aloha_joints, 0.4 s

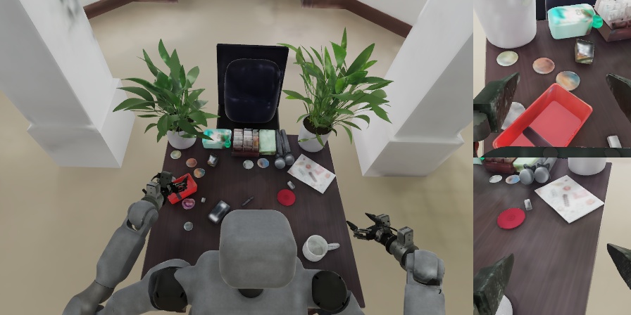R joints -137 52 111 123 56 -30 -49, 301 -437 207, 75 34 -57, 41 -91 -1, 88. L joints 82 -32 -50 -130 -68 41 -10, 489 300 178, 85 -24 -47, -26 -97 2, 80. Camera -154 47 1286, 56 0 -83, 3 -100 2
[1.431, -0.550, -0.872, -2.268, -1.184, 0.708, -0.173, 0.91, -2.388, 0.910, 1.941, 2.149, 0.978, -0.519, -0.853, 1.00]

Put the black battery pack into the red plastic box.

[0.711, -0.327, -0.134, -2.120, -1.516, 0.724, -0.419, 0.81, -2.388, 0.910, 1.941, 2.149, 0.978, -0.519, -0.853, 1.00]
